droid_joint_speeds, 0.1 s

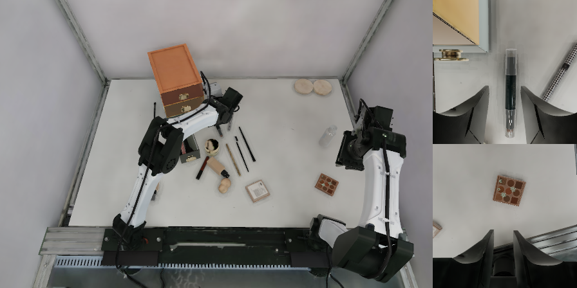R joints -19 63 64 -67 0 0, 202 -374 196, 40 -14 -91, -33 -94 0, 23. L joints -38 136 110 -34 -37 -47, 481 38 52, 68 24 -70, 34 -94 1, 39. Camera -171 12 940, 51 2 -86, 1 -100 -1

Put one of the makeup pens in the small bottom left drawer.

[0.00, 0.00, 0.00, 0.00, 0.00, 0.00, 0.73, 0.00, 0.00, 0.00, 0.00, 0.00, 0.00, 0.55]
